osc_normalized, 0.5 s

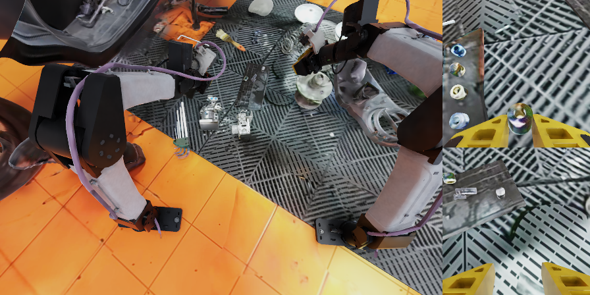R 567 -167 98, 43 53 -73, 81 -58 5, 36. L 521 176 67, 70 -30 -65, -51 -84 -17, 17. Camera 75 68 565, 30 5 -95, 7 -100 -3

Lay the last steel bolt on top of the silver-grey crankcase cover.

[-0.141, 0.365, -0.206, 0.127, 0.030, 0.058, 0.22, -0.168, 0.209, -0.019, -0.201, -0.063, 0.169, 1.00]
